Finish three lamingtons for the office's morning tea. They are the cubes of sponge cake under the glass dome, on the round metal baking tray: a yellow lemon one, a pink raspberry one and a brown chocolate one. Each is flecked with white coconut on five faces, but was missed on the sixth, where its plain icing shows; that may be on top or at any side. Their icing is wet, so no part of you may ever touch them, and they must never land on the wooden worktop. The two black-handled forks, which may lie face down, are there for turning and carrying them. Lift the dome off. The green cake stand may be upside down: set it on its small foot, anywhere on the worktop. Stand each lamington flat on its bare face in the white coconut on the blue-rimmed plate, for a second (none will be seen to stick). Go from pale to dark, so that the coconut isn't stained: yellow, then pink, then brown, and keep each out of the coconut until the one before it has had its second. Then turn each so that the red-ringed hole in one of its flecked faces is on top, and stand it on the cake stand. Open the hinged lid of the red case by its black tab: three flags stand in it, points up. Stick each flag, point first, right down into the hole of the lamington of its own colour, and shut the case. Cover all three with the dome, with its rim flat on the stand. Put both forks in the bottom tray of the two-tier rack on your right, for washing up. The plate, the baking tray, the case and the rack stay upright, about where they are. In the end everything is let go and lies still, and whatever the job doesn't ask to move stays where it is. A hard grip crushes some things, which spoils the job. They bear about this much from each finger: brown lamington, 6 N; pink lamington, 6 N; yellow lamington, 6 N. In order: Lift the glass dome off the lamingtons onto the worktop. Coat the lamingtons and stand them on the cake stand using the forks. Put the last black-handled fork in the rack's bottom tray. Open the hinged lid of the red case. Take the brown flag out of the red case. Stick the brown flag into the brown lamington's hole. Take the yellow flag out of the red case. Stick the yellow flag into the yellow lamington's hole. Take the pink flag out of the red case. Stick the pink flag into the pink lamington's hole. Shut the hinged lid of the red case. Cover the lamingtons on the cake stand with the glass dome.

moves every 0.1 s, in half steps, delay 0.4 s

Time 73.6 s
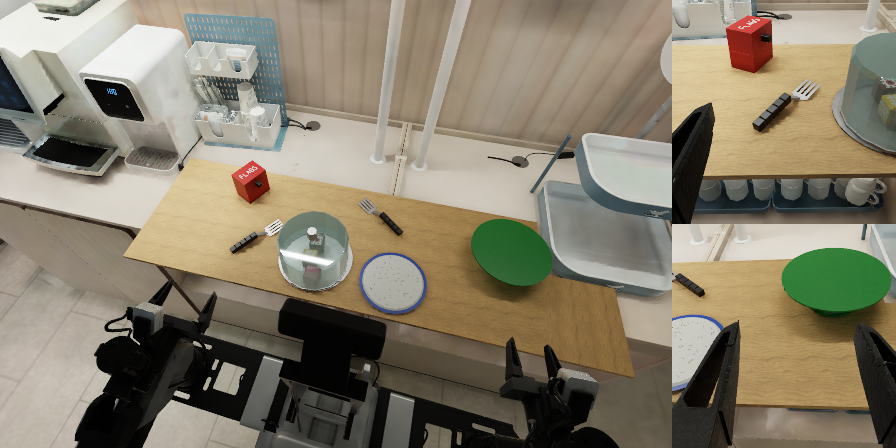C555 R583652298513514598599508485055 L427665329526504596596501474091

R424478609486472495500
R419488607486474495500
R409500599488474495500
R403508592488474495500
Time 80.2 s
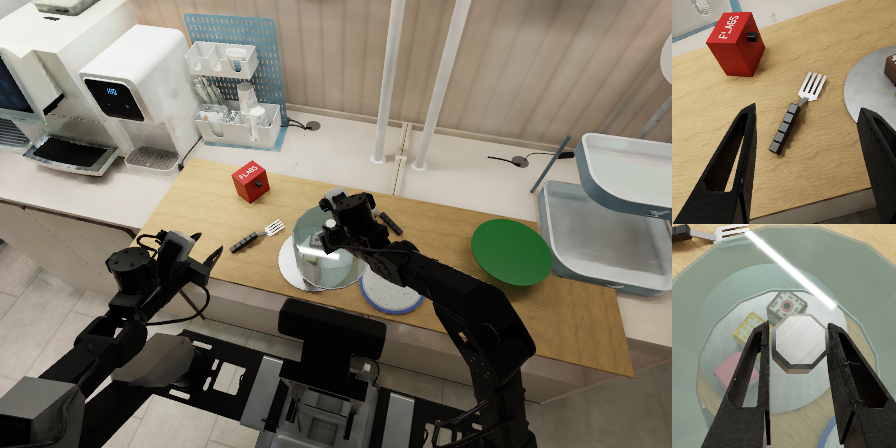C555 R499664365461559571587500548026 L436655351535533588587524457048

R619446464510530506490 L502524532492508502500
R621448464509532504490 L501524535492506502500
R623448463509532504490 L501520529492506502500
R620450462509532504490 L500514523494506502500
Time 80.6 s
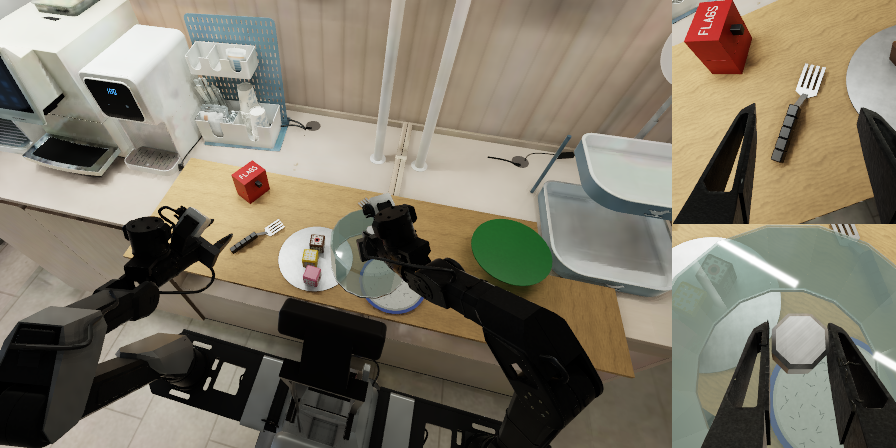C555 R522660358477559577596499530026 L438660361539543581582524448048

R623454463509534504490 L499512519
R623458463509532502490 L501512518496502501500
R623462463509532502490 L502510514
R625464462509534502490 L501506510498504501500
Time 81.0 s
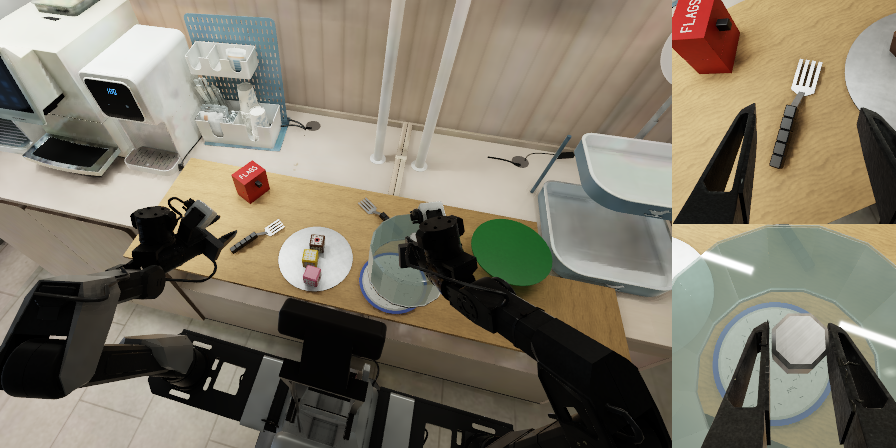C555 R545655351493559581600498510026 L439664367543548577578523442048

R625468464511534501490 L502504508
R625472464510532499490 L500504508
R623478465508532500490 L500502506
R624480467509532502490
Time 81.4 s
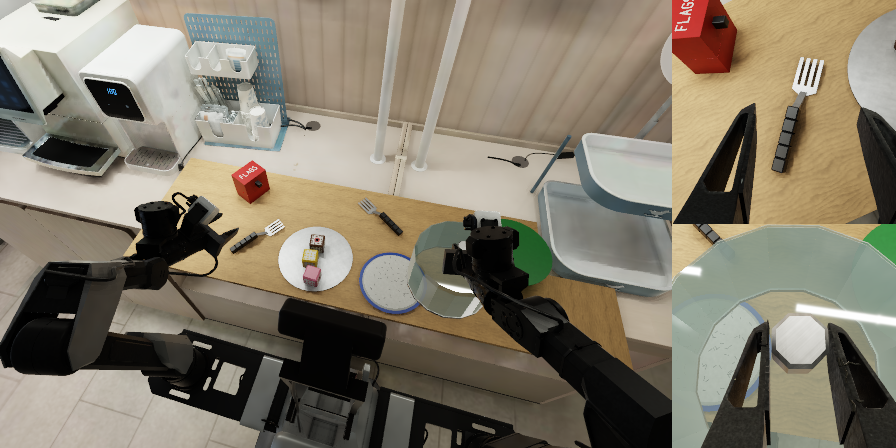C555 R568652343510559580599499489026 L439666370543550575577522440048

R624488469508532500490
R627492470510532497490
R627496472510532497490
R626502475510532497490
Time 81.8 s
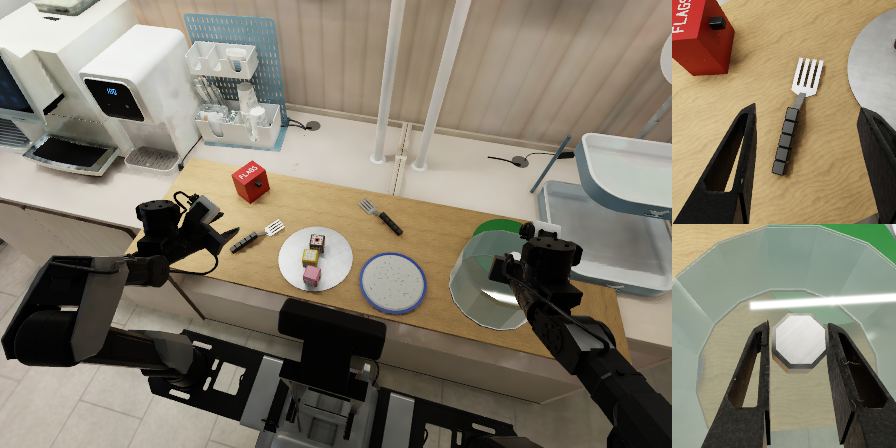C555 R591652336527558577595498468026 L439667371544550574577522440048

R624510477508530498490
R623516480505528497490
R623520481505528497490
R622522484507528496490
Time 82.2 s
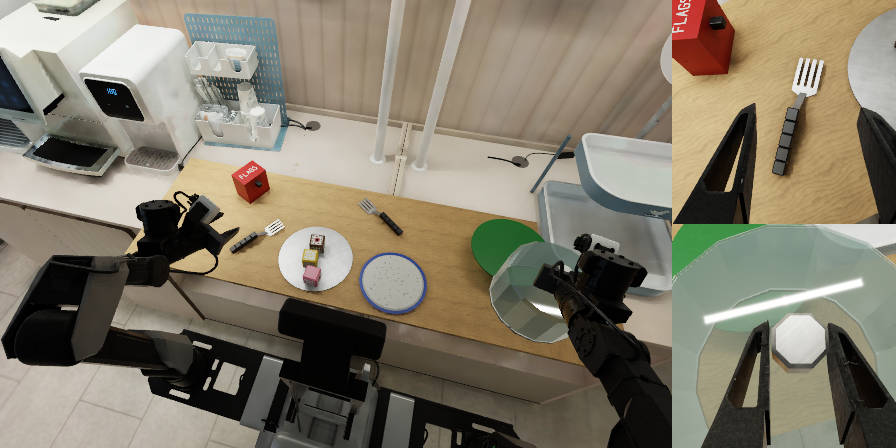C555 R615654331541558570587499450026 L439667371544550574577522440048

R621526486505526495490
R621530486505526495490
R577544494505516497490
R533554499507506494490
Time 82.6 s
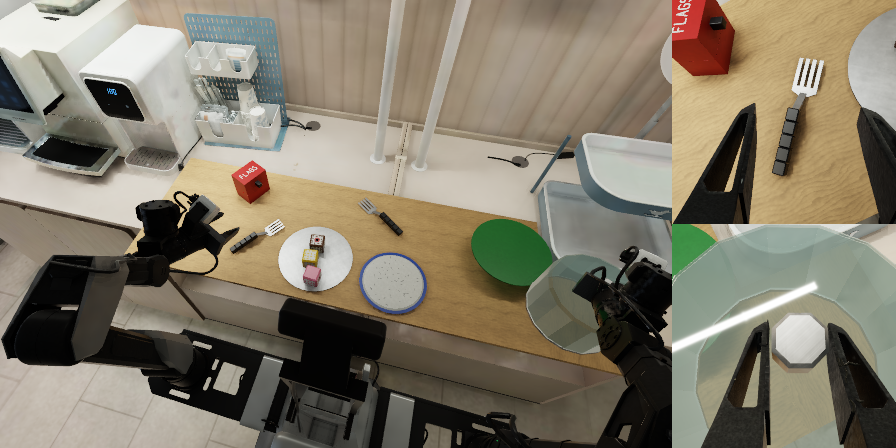C555 R637661327553558562576500435026 L439667371544550574577522440048

R504558501505500495490
R502558499
R504534501505500495490
R507514502505500495490
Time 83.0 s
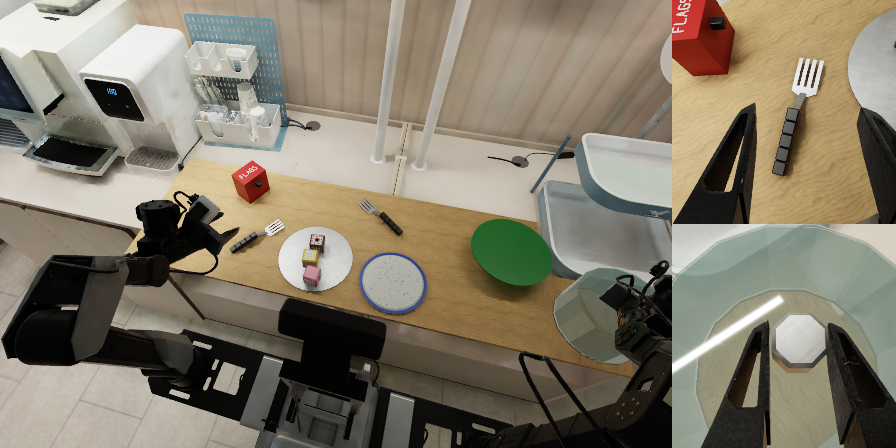C555 R655672324562557554566500425026 L439667371544550574577522440048

R500500500500500500490
R500500500500500500490
hold
hold
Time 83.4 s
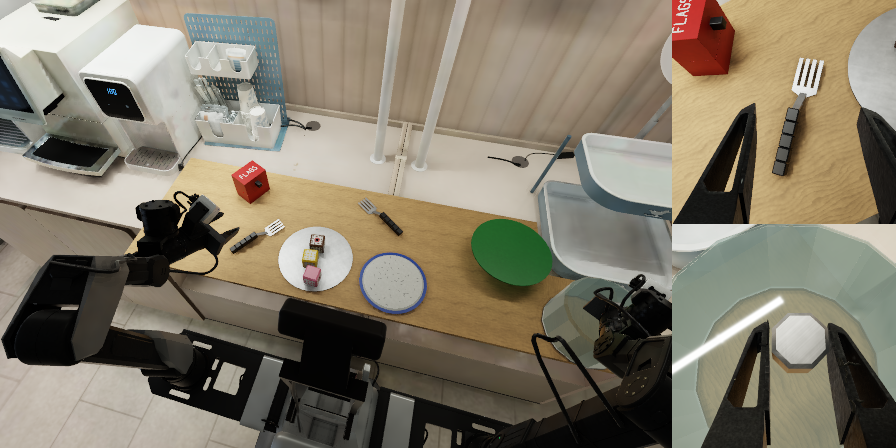C555 R654683324562557554566500425026 L439667371544550574577522440048

hold
hold
R502498499500500500525 L498526509497506497500
R500498500500500500525 L495550520493510496500
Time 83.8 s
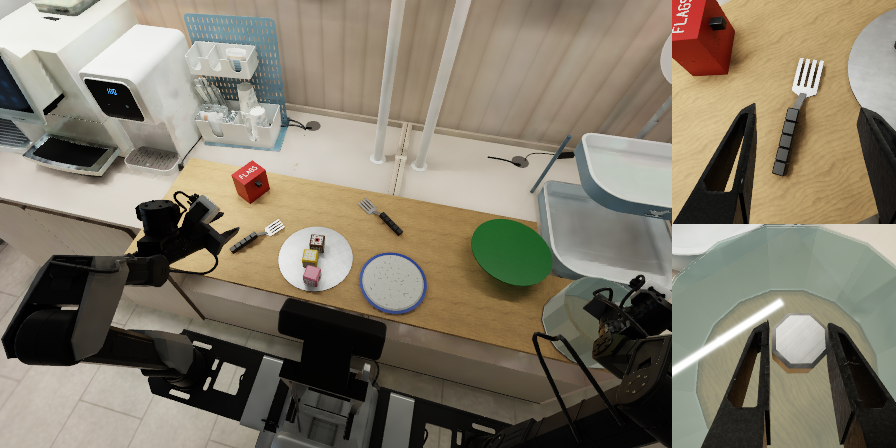C555 R655683324562556555566500425026 L439667371544550574577522440048

R499500498500500500520 L489572522486510495500
L491576519484510494500
R489480490 L489572522486510493500
R478460481 L491572521486510493500
R473442476 L491570521488510493500
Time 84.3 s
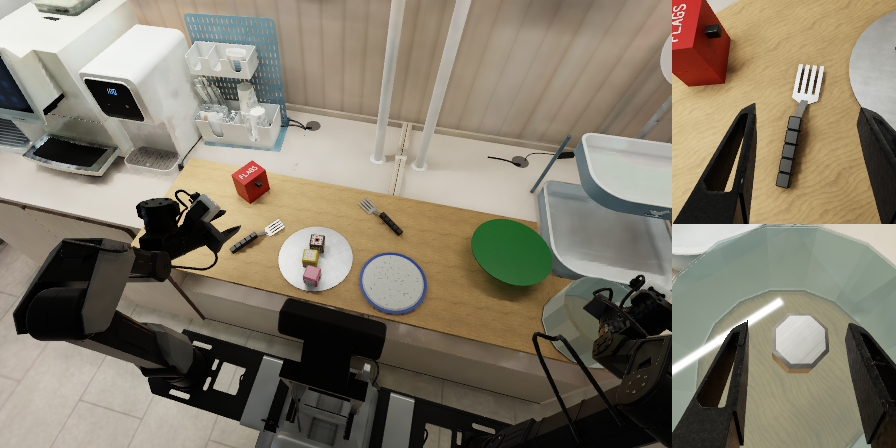C555 R655683324562556555566500425048 L439671374549549572574520435048

R475440476 L491568521488510495500
R439468520502482499500 L491556521491508496500
R406494567502464499500 L494546518493506496500
R385516589500454500500 L496538516493506496500
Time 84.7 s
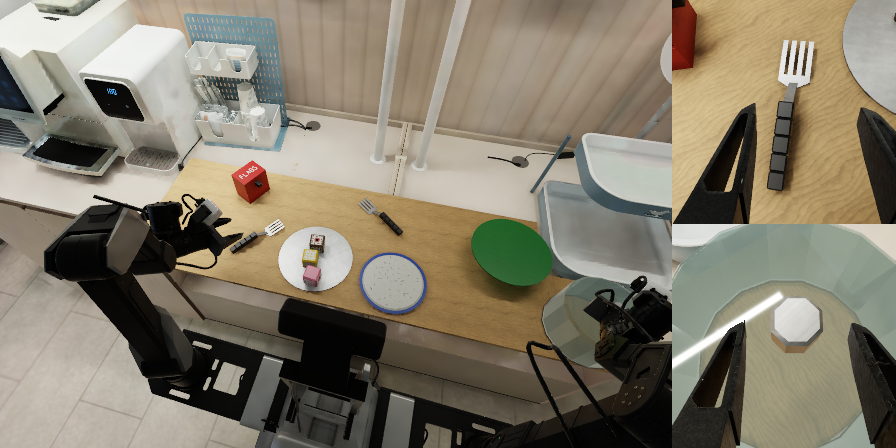C555 R652680322561558554566500425049 L437685378558552563568511428048

R383524589500454500500 L495538514493506496500
R385526587500454500500 L495530512495506497500
R385528587498452501500 L496526507495504497500
R385530587498452501500 L498522507495502497500
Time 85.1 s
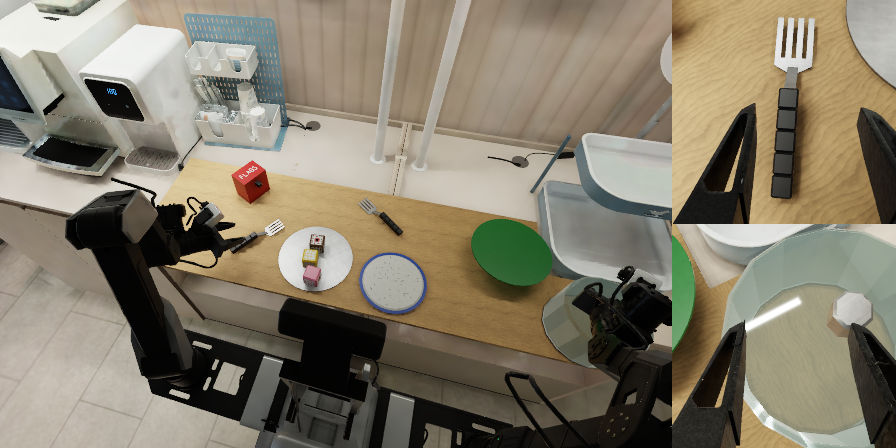C555 R640674328554556564576500435049 L436695382563554556564506423048

R385530587498454501500 L497522505496502499500
R386530586500454500500 L499516502496504499500
R386530586500454500500 L499510502
R388536586501456502500 L499508504
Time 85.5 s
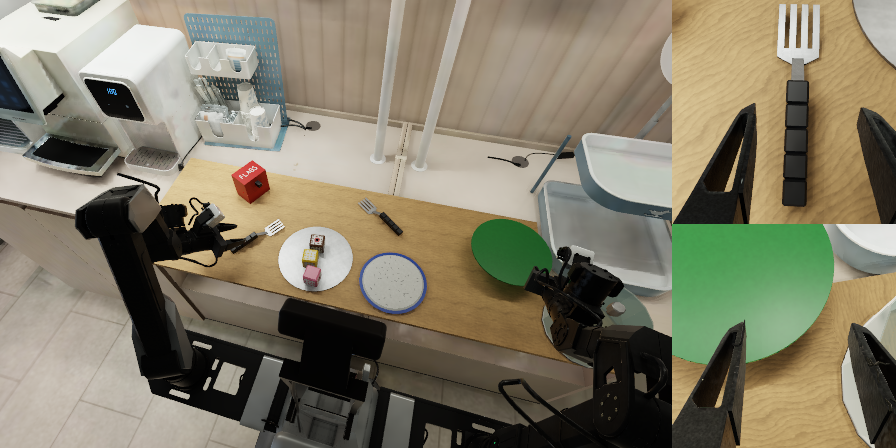C555 R617678345531556577593500462049 L435700384566554552561502421048

R386536586501456502500 L501510502
R388538586500456500500 L500506500
R388538586500456500500
R388542584500456500500
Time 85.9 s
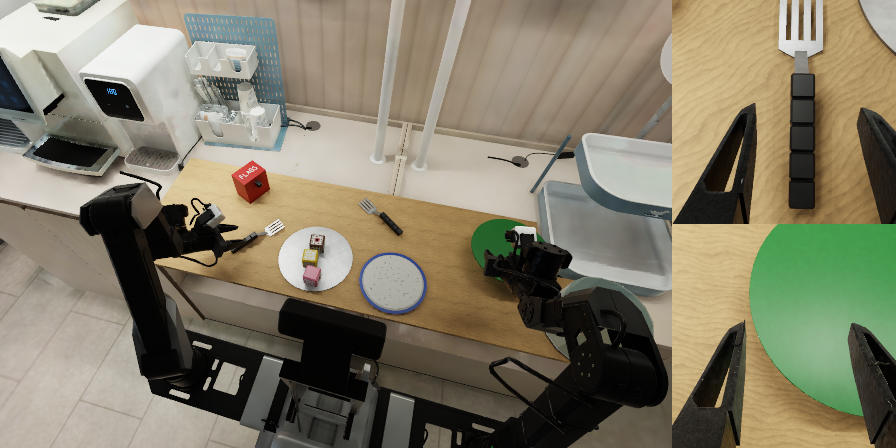C555 R596684362506556583600500493049 L435703385567554550560501420048

R388544584500456500500
R390546583500456500500
R392546583500456500500
R409538570500464500500
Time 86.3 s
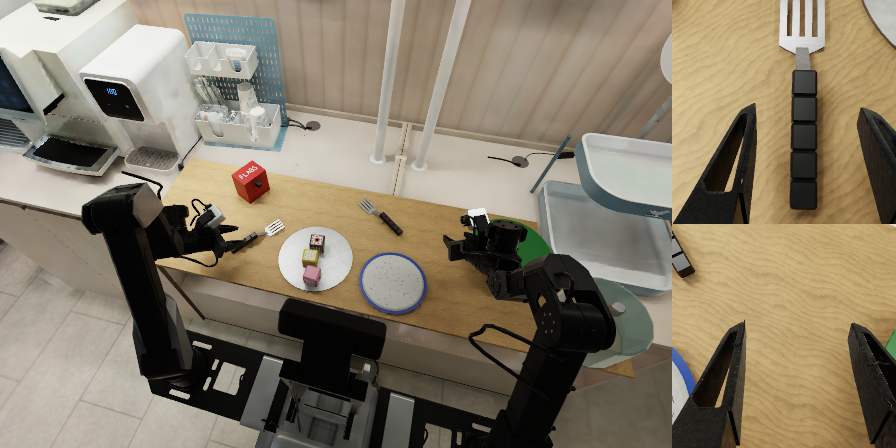C555 R574691378480555581597501523049 L435704385567554550560500420048

R426532557502472499500
R447522541502480499500
R458516530500486500500
R472510518500490500500
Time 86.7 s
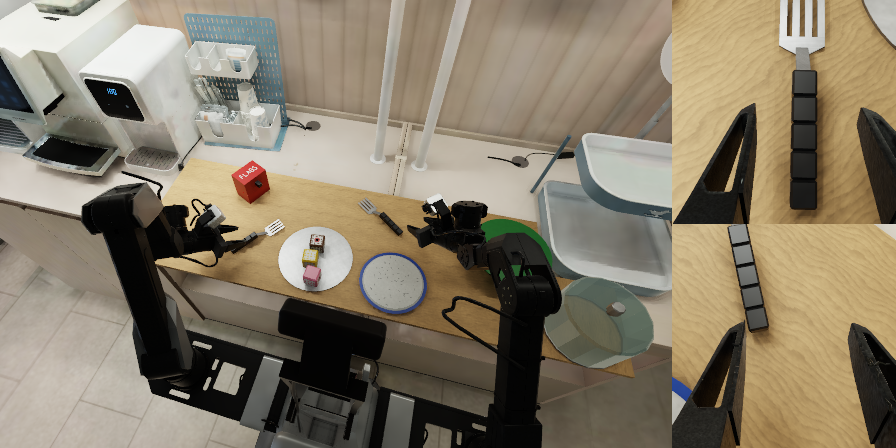C555 R553699394457555572586501551049 L435704385567554550560500420048

R479508514501492502500
R487506506
R494506502
R495504497
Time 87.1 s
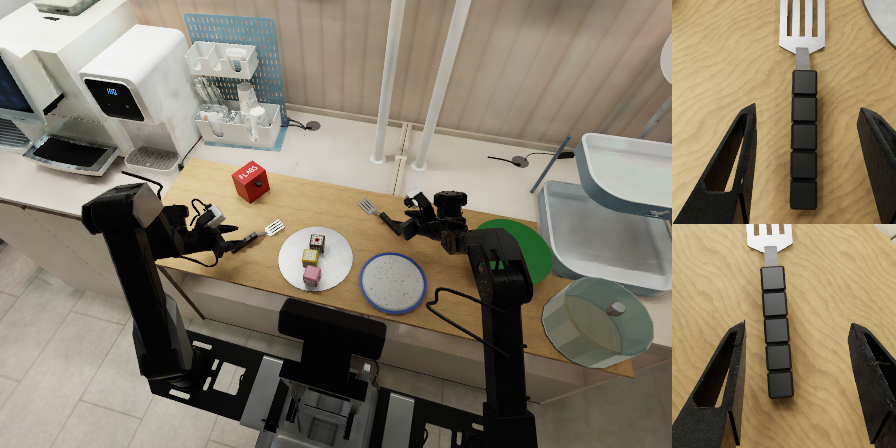C555 R545703401449555566580500561049 L435704385567554550560500420048

R495502497
R495502497
R496502499
R496502499
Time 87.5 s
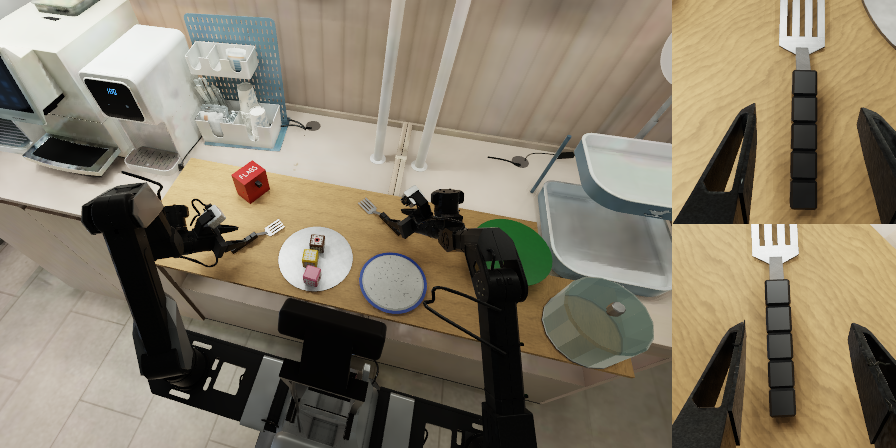C555 R542704403447554565578501563049 L435704385567554550560500420048

R498502499
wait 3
R489522507 L508522506
R478544512 L516544512
R476552513 L518554506
R482544509 L517546502
R492522510 L510530499
R496510509 L508520500
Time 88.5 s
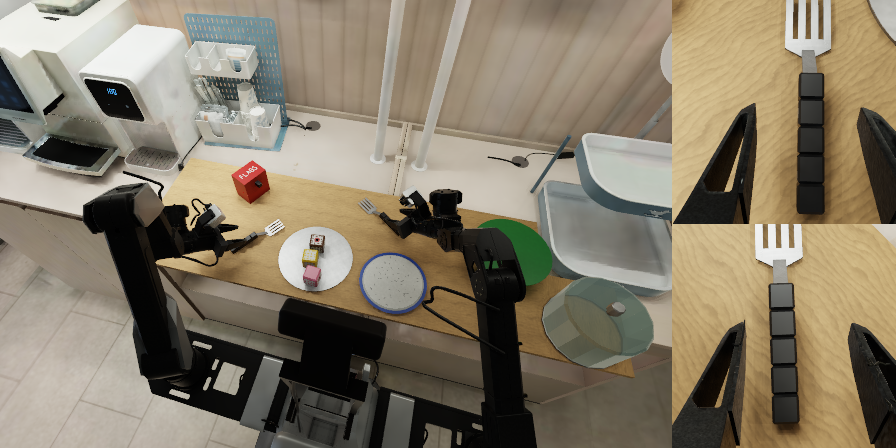C555 R541706404446554565577500564049 L435705387567553551560502420048

R500502506 L504512499
L501508498
L499506498
L501504498
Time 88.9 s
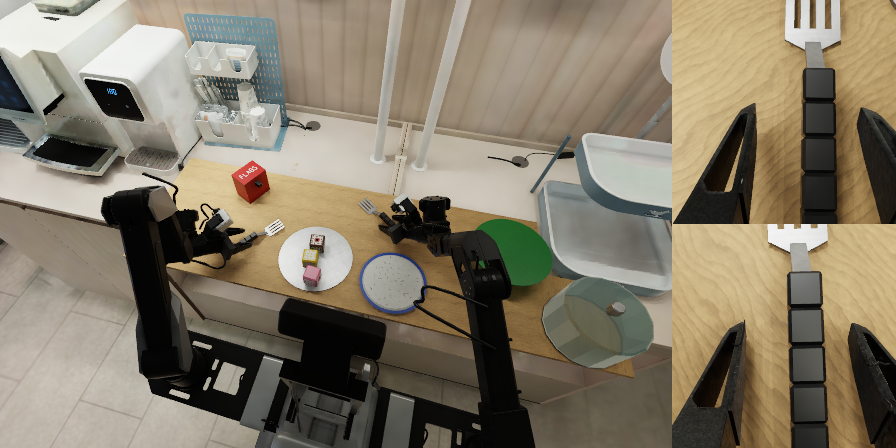C555 R537714405445555563576501565049 L438712389567553551560501420048

L499504498
L499504498
L501504498
L501502498
hold
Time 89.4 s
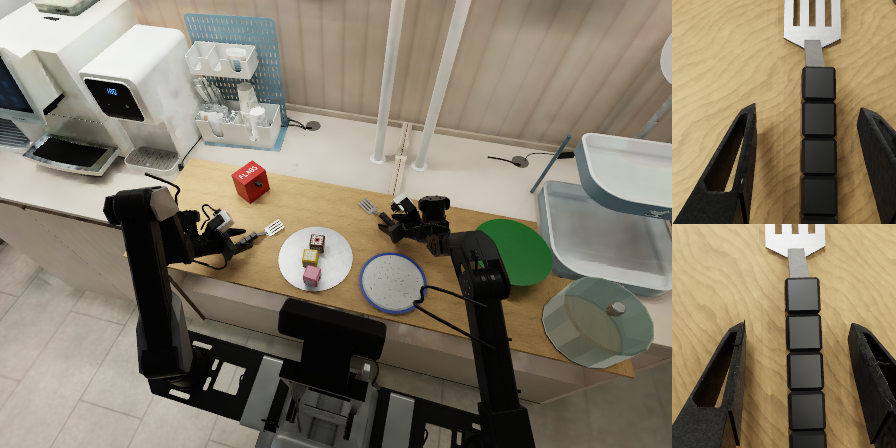C555 R537714405446554564577501564049 L438712389567554551560501420048

hold
R500500500500500500460 L499500498498502499460
R500500500500500500460 L499500498498502499460
R500500500500500500465 L499498502502500499466
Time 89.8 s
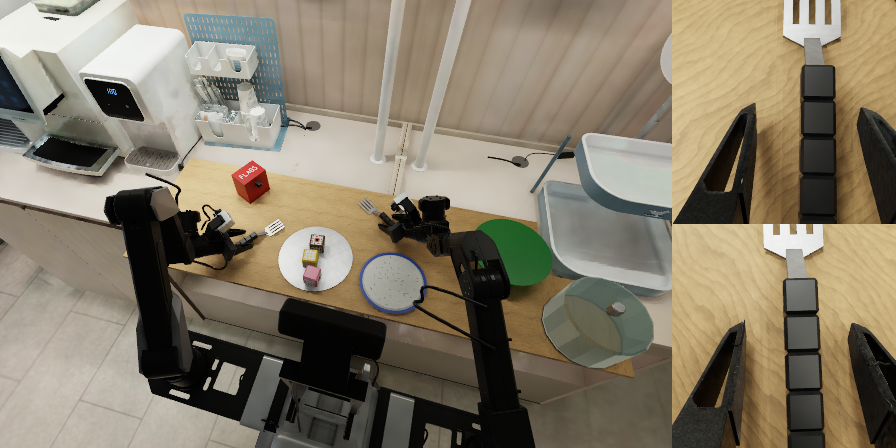C555 R537714405446554564577501564049 L438713389567554551560501420048

R500500500500500500484 L501498504502500499484
R500500500500498500485 L501498502500500500484
R500500500500500500485 L500500500500500500484
hold
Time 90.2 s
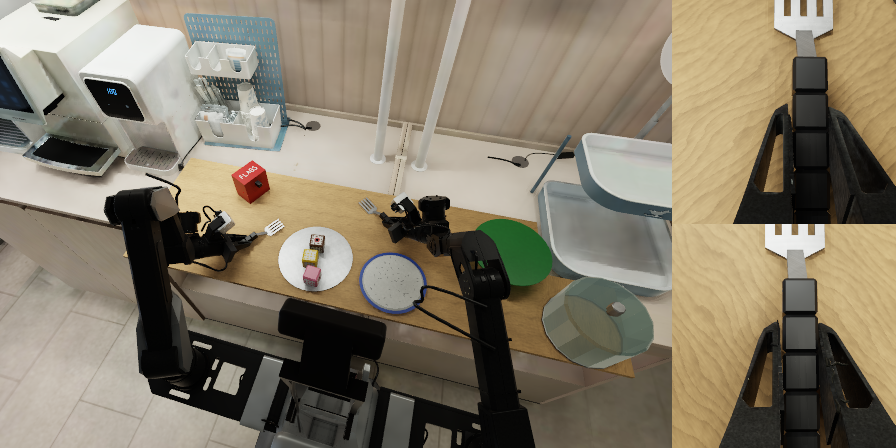C555 R537714405446554564577501564016 L438714387568555549560499420016

hold
hold
hold
R500476500 L500478500
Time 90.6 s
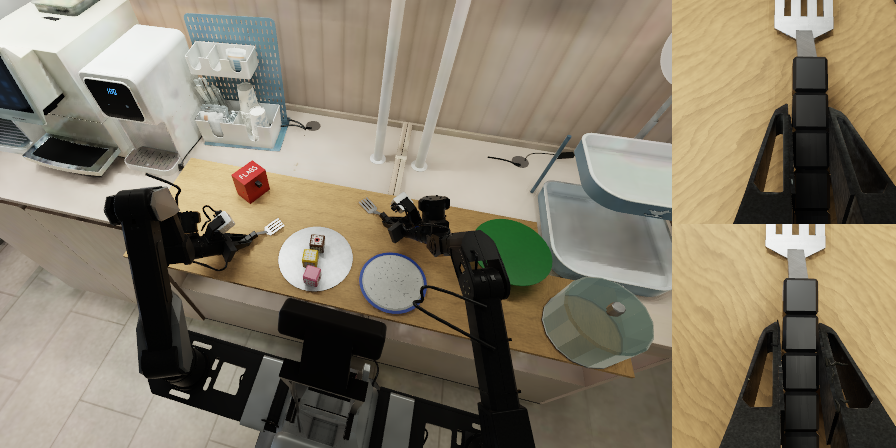C555 R537714405446554564577501564016 L438713388567555550560500420016

R500454500 L500456500
R517456454498488494490 L507456494500516506490
R533458415499478488490 L515468488499530513490
R547464390492472486490 L519476485498534515490
R553464388487470483490 L523474486498534515490
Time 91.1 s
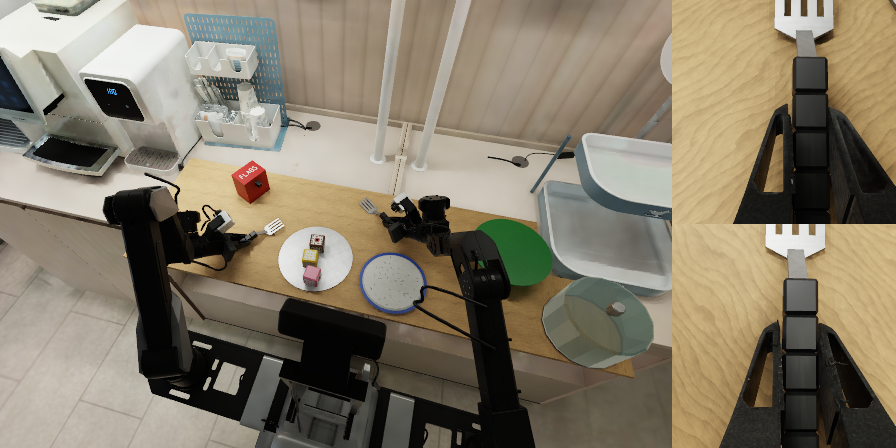C555 R537713405446555564577502564016 L438712387568555549560499420016

R532454404486464479490 L521476486498534515490
R512444422486458479490 L521476486498536515490
R470448450488456478490 L521478484496534516490
R437458467488456478490 L521478484496534516490
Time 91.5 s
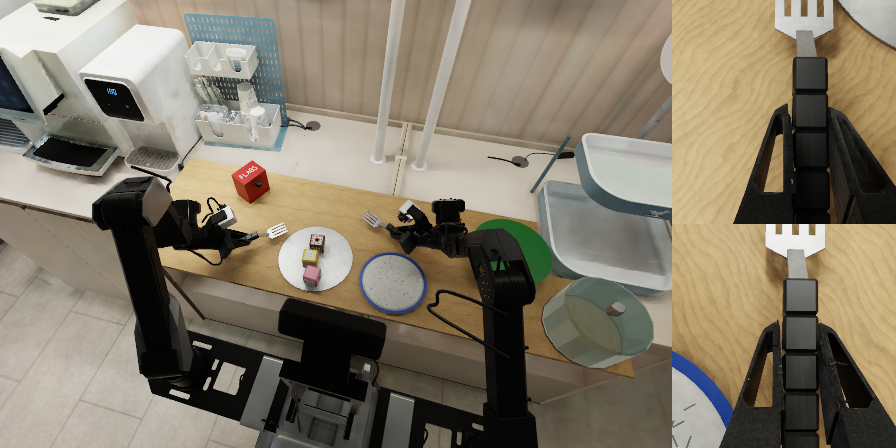C555 R542707388442563551564497577016 L441707384571562534543502410016

R396480476490458480490 L521480484496536516490
R380504476491462482490 L521480484496536518490
R395516480494470485490 L519484487497530513490
R417516485495480491490 L518488489498524509490
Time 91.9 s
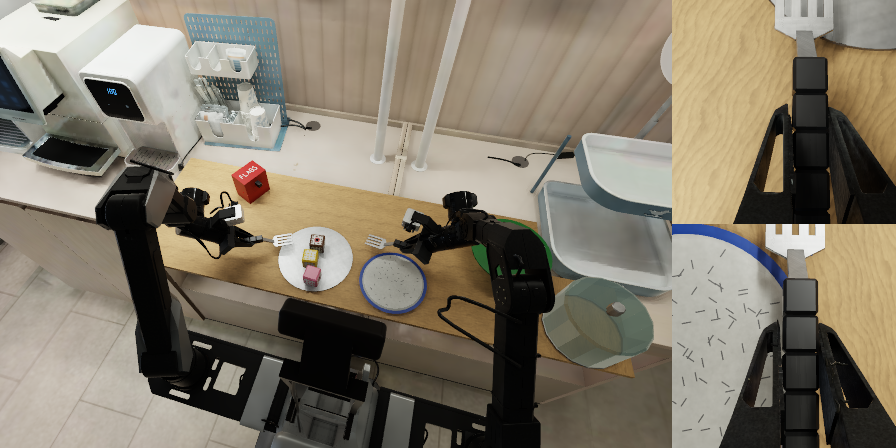C555 R542699373441576526538498592016 L445703379570570515519502402016

R444510490498488494490 L510494491498516509490
R461508494499492496490 L509494494498512507490
R474504495 L505496497499508504490
R481502497499496498490 L504498499499506502490
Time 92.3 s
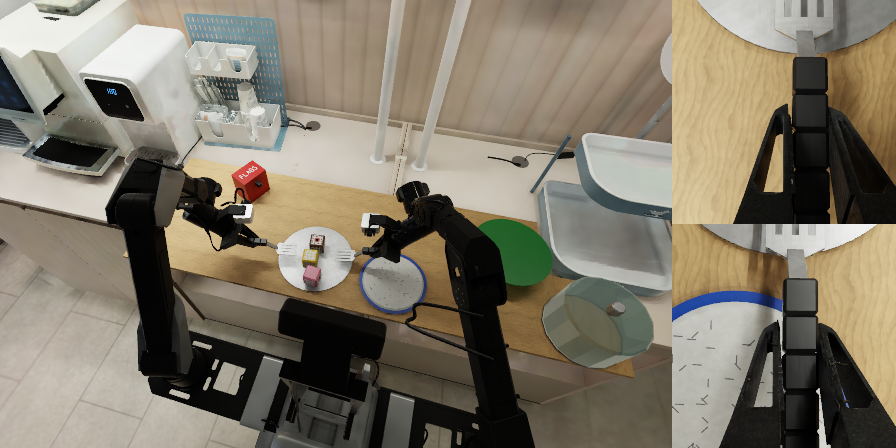C555 R522700368446584508515501599016 L448699376564577498496501400016

R491500498
hold
hold
hold
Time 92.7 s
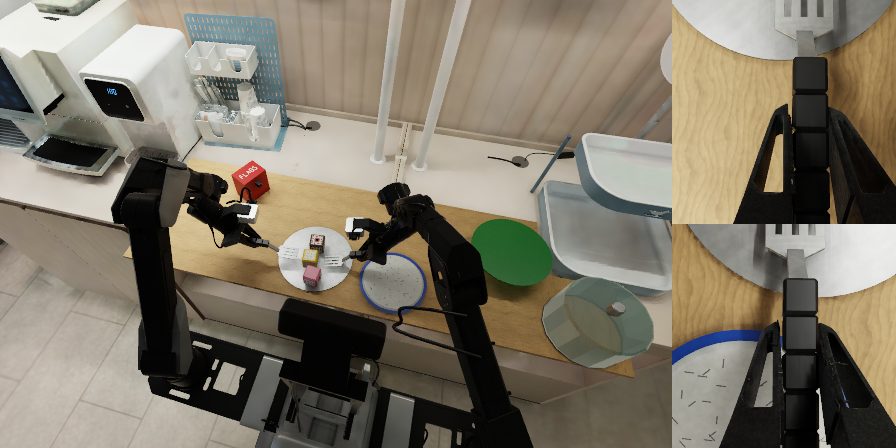C555 R515702367448585504511502599016 L449698375561579493488500401016

hold
R491502496501504496490 L508500500501504502490
R482506494500506492490 L515500500501506502490
R479506491 L521500501
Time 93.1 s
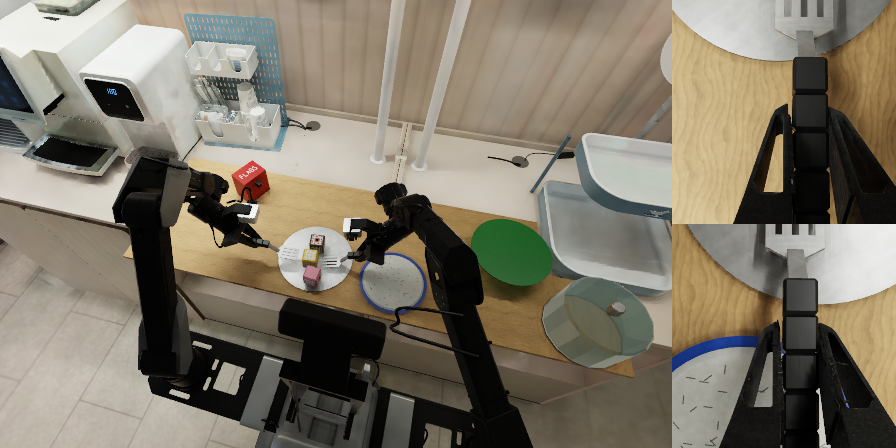C555 R514702367448586504510502599016 L450698375561579492488499401016

R484504496 L520500499
R496502499 L520496499
L520492497
L520488497
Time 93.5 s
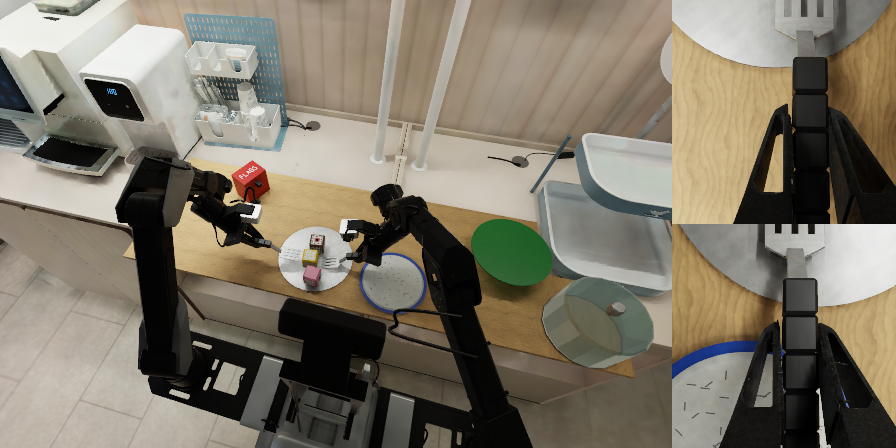C555 R512703366451587505512501599016 L451698375560580490485499401016

L520484499
L522484498
L524486498
L526488497
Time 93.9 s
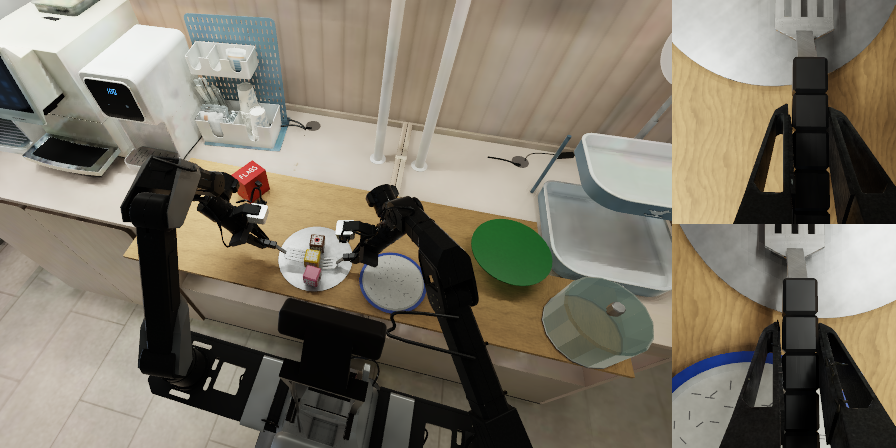C555 R511703366452587505512501599016 L455698374559580490485499401016

L527492499
L527494499
L524494498
L512490499
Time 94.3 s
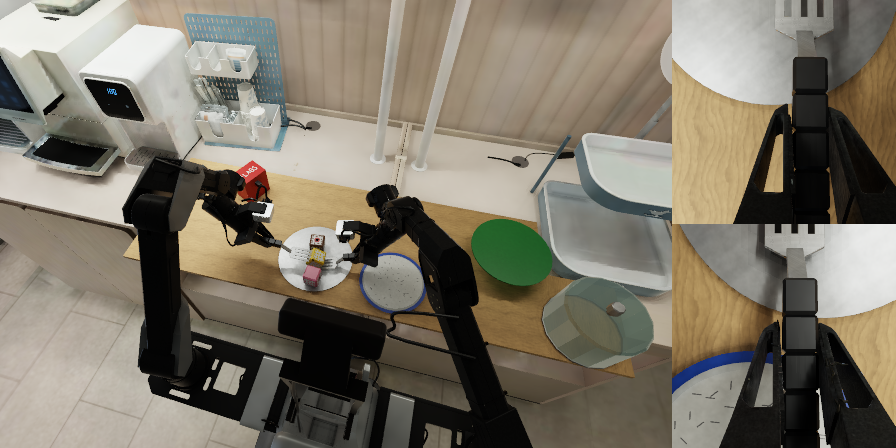C555 R511703366452587505512501599016 L459696373559580490485498401016

L500488500
L469494506
L442498509
L447522510
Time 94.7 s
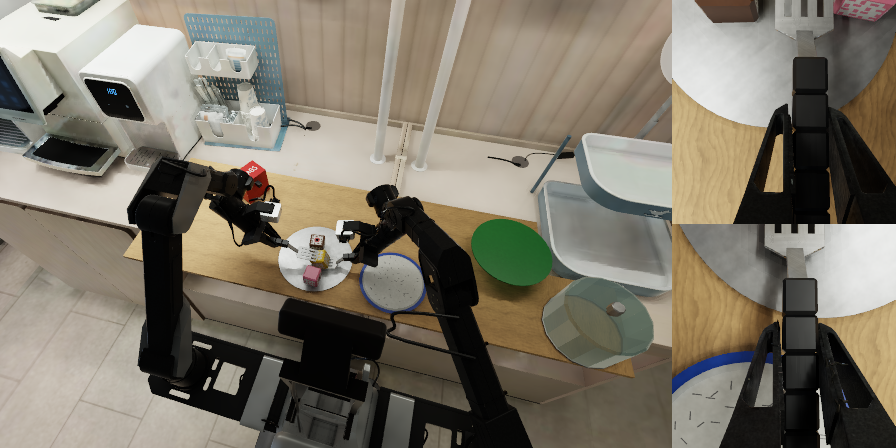C555 R511703366452587505512501599016 L463695373559580490484499401016

L469544508
L498546501
L514536492
L525516491
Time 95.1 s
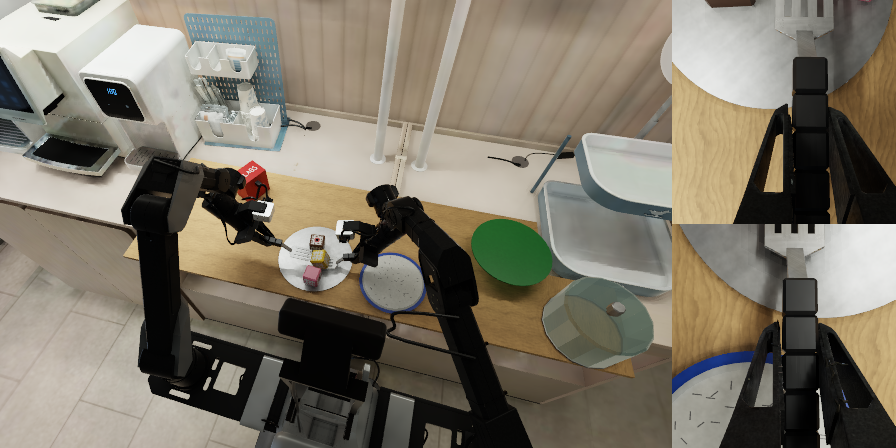C555 R511703366452587505512501599016 L457694374559580490483500401016

L531506492
L529502492
L527500493
R504508499501500512490 L517498495
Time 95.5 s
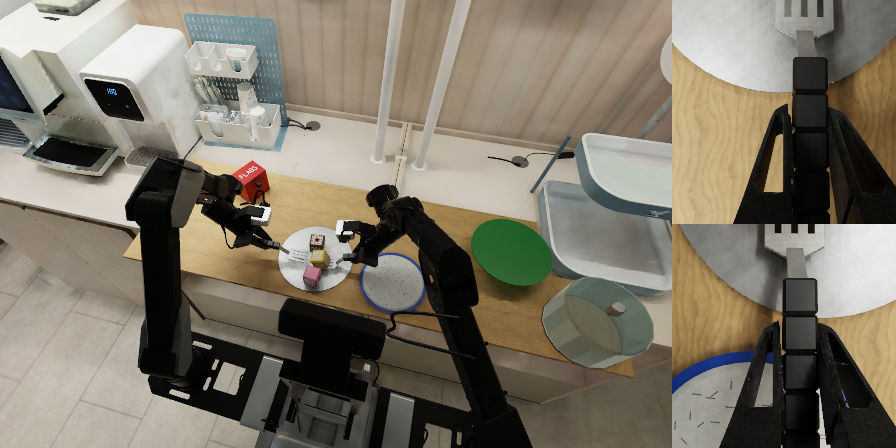C555 R511703366452587505512501599016 L457702375559580491485500401016

R508518500504500524490 L512498497
R515524496501500529490 L508496498
R517520495503502528490 L506494498
R514512496503502526490 L504486499
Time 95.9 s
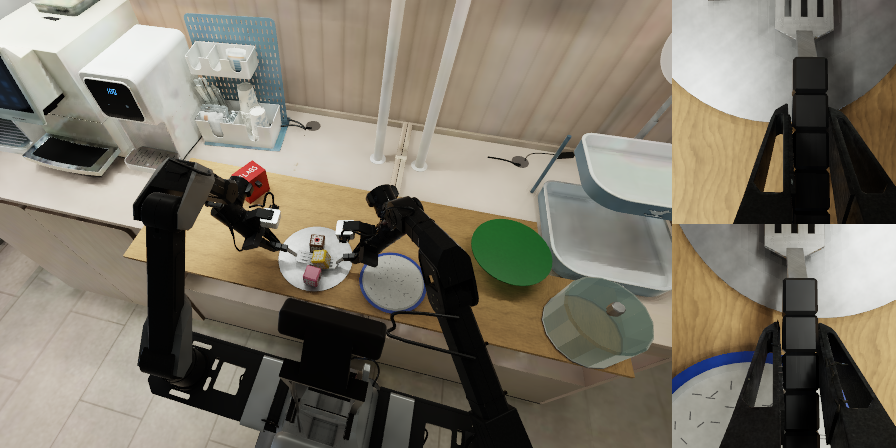C555 R511704366451587505512501599016 L462702374559580490484500401016

R512502497503500526490 L502480499
R508488500504500522490 L491470498
R505474503505500517490 L482462503
R501464504506500515490 L477462506
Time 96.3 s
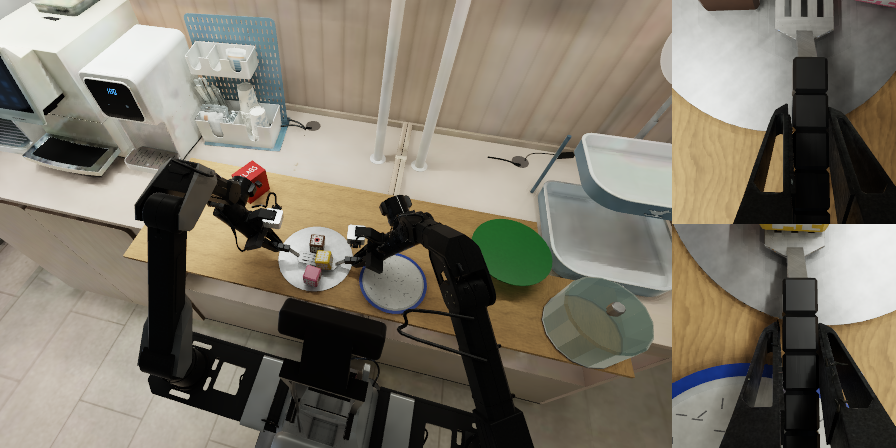C555 R512708366435576507512501599016 L463702374559580490484500401016

R499464504506500515490 L473466509
R501474504505500511490 L479476508
R503480503504500507490 L485482506
R501484504 L493490504
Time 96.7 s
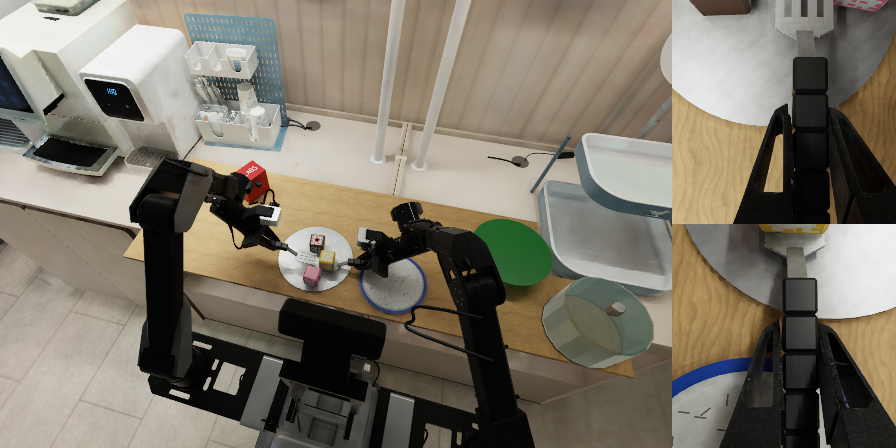C555 R513708365427567508512502599016 L462697373559580489483498401016

R499484504 L497494503
R499486504 L498496501
R499486504 L498496501
R499486504 L498496501
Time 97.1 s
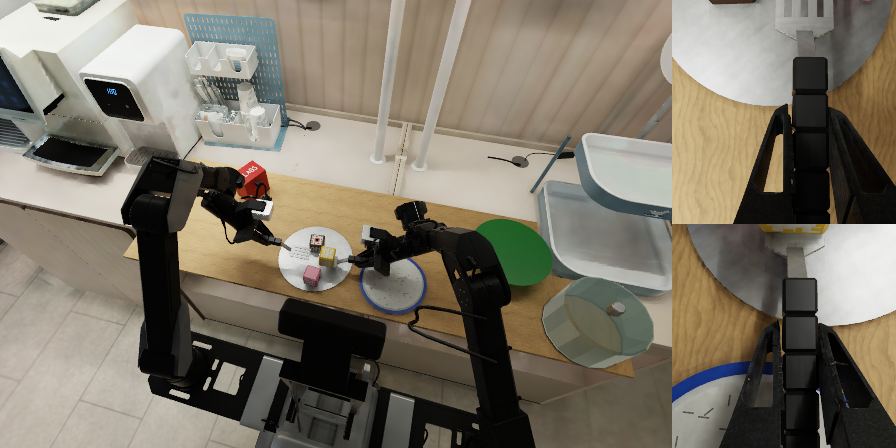C555 R513705365423564509512501599016 L458694373559580489484499401016

R499486504
R499488504
R499494502
hold
hold
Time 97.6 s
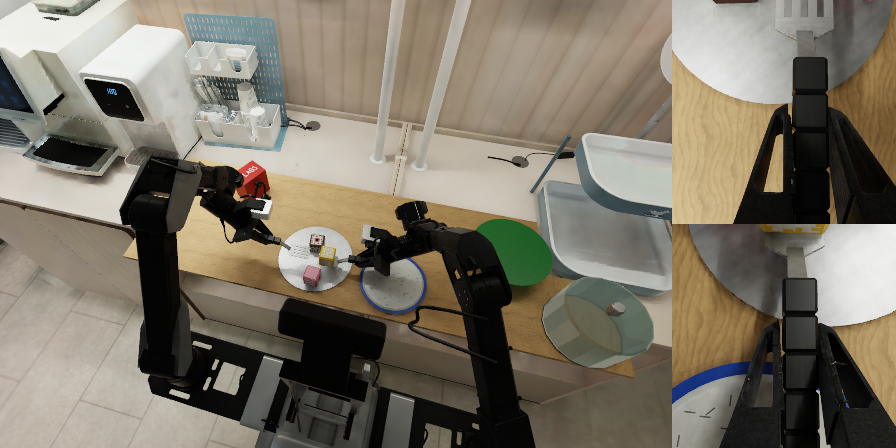C555 R514705365423563509512501599016 L458693374559580490484499401016

hold
R513496494
R525492491
R543486484498504499490 L527492493500502500490
